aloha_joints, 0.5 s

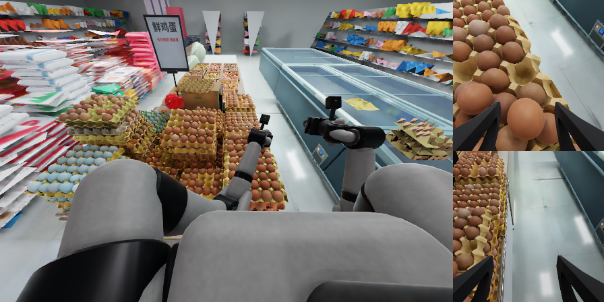R joints 7 21 27 -145 36 71 6, 546 -319 421, 91 -7 -41, -8 -100 0, 60. L joints 4 -25 -29 -95 -20 54 1, 619 -131 285, 76 -32 -57, -39 -92 1, 51. Torso joints 700. Base. Camera 62 62 738, 70 0 -72, 1 -100 1
[0.067, -0.437, -0.514, -1.658, -0.349, 0.948, 0.021, 0.57, 0.123, 0.358, 0.477, -2.532, 0.630, 1.240, 0.106, 0.66, 0.700, 0.000, 0.000, 0.000]

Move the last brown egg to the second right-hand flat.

[0.044, -0.356, -0.495, -1.897, -0.335, 1.119, -0.019, 0.56, 0.123, 0.358, 0.477, -2.532, 0.630, 1.240, 0.106, 0.66, 0.700, 0.000, 0.000, 0.000]
